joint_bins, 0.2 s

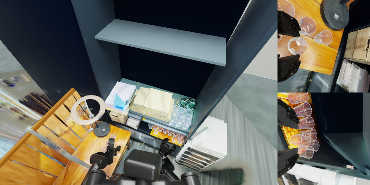R joints 2 -20 39 -87 -33 -17 -72, 422 -284 107, 71 -62 -34, -66 -75 -1, 53. L joints 14 30 -10 -117 51 49 34, 379 244 67, 59 1 -81, 0 -100 -1, 49. Camera -48 33 1397, 63 0 -78, 2 -100 2

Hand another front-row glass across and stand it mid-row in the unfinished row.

130 129 125 127 130 130 129 167 128 128 126 131 126 125 126 117
